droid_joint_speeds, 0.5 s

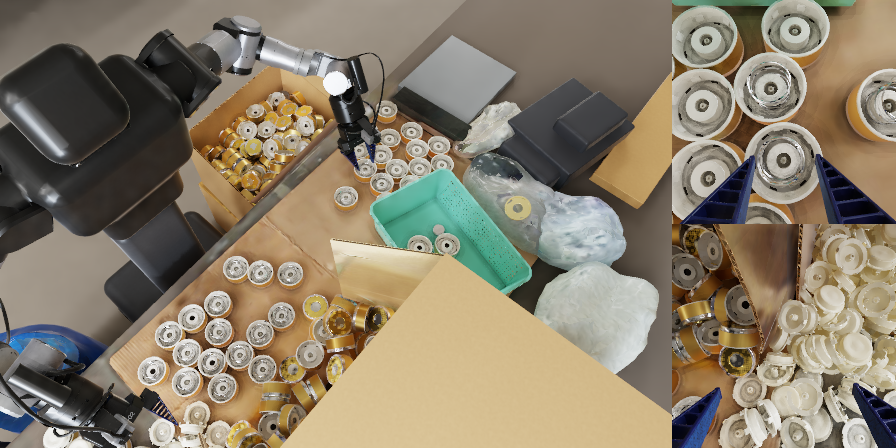R joints 2 -49 -13 -126 -50 61 -85, 434 -330 213, 77 19 -61, 25 -97 1, 103. L joints 26 52 26 -85 91 53 147, 248 546 56, 56 -15 -82, -26 -97 0, 50. Camera 732 -133 1288, -30 34 -89, 75 66 0

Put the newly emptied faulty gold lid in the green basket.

[0.00, 0.00, 0.00, 0.00, 0.00, 0.00, 0.00, 0.00, 0.21, 0.12, 0.23, -0.27, 0.07, 0.11, -0.21, 0.51]
